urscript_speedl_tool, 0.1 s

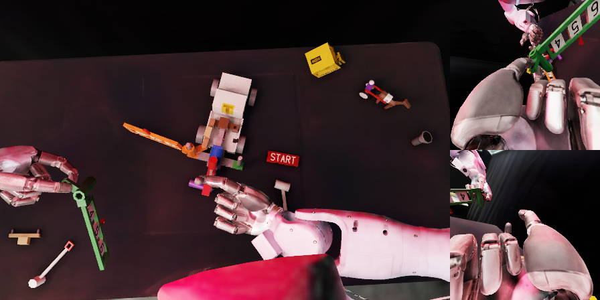R -36 726 89, -81 -53 25, 53 -85 -7, 33, tips -53 -68 200, -49 -109 200, -28 -75 101, -8 -76 93, 11 -84 84. L -272 695 83, 92 22 -33, -3 87 50, 9, tips -43 86 191, -43 103 190, -28 79 97, -7 80 91, 12 87 82. Camera 946, 0 98 20, 100 0 0

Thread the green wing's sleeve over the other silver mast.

speedl(in_tool([0.000, -0.016, 0.055, -0.16, 0.04, 0.03]), a=5) # right
rq_move(162) # right
set_thumb([0.000, 0.000, 0.000]) # right
set_index([0.000, 0.000, 0.000]) # right
set_middle([0.000, 0.000, 0.000]) # right
set_ring([0.000, 0.000, 0.000]) # right
set_little([0.000, 0.000, 0.000]) # right
speedl(in_tool([-0.018, -0.004, 0.051, 0.38, -0.53, -0.01]), a=5) # left
rq_move(255) # left
set_thumb([0.000, 0.000, 0.000]) # left
set_index([0.000, 0.000, 0.000]) # left
set_middle([0.000, 0.000, 0.000]) # left
set_ring([0.000, 0.000, 0.000]) # left
set_little([0.000, 0.000, 0.000]) # left
